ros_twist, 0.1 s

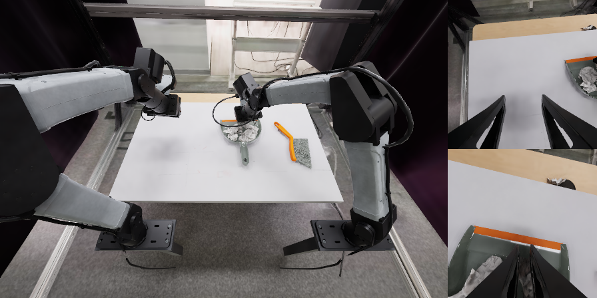R 458 -26 32, 51 10 -85, 25 -97 4, 19. L 375 250 143, 56 -5 -83, -9 -100 0, 57. Camera -83 65 553, 58 -1 -81, 0 -100 1

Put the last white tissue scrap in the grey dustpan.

right_twist: {linear: {x: -0.061, y: 0.031, z: 0.050}, angular: {x: 0.04, y: -0.04, z: 0.01}}
right_gripper: {position: 0.014}
left_twist: {linear: {x: 0.000, y: 0.000, z: 0.000}, angular: {x: 0.00, y: 0.00, z: 0.00}}
left_gripper: {position: 0.058}
